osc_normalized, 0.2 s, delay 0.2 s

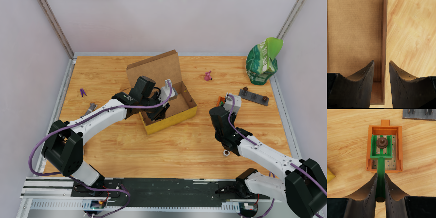R 297 -239 108, 85 -27 -44, -30 -95 0, 13. L 287 31 133, 27 -65 -71, -90 -42 5, 23. Camera -162 10 956, 50 2 -87, 1 -100 -1

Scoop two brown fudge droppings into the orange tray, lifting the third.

[0.055, -0.017, 0.029, 0.073, 0.207, -0.002, 1.00, 0.000, 0.000, 0.000, 0.000, 0.000, 0.000, 0.46]
